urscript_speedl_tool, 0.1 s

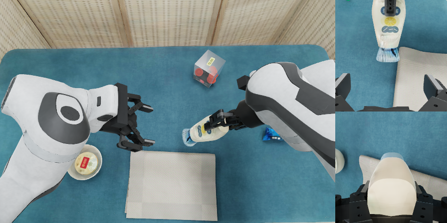R 142 647 214, -57 82 -4, 82 57 6, 43. L -42 606 203, 71 70 5, 7 0 -100, 85. Camera 863, 1 93 38, 100 -1 0

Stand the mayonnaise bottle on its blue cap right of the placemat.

speedl(in_tool([-0.007, 0.139, -0.048, -0.27, -0.01, -0.04]), a=5) # right
rq_move(247) # right
speedl(in_tool([0.000, 0.000, 0.000, 0.00, 0.00, 0.00]), a=5) # left
rq_move(1) # left
